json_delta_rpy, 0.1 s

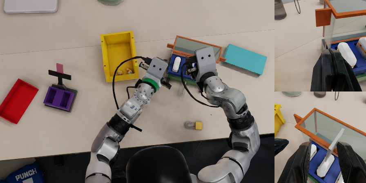R 380 -199 162, 87 10 -48, 13 -99 4, 34. L 398 -119 110, 72 -62 -32, -65 -76 -1, 0. Camera 92 33 930, 26 -5 -96, -18 -98 0

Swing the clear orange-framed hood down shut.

{"right": {"position": {"x": -4.0, "y": 2.1, "z": -1.9}, "rotation": {"roll": -0.2, "pitch": 0.1, "yaw": -0.1}}}
